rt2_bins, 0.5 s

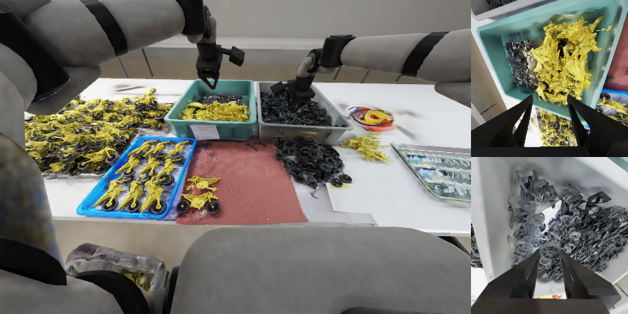R 617 -179 118, 20 0 -98, 96 19 20, 36. L 633 135 216, 42 -5 -91, -90 10 -42, 59. Base. Camera 64 62 395, 70 -1 -72, -1 -100 1

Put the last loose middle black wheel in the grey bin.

0 133 124 126 128 126 125 198 128 128 128 128 128 128 84 128 128 128
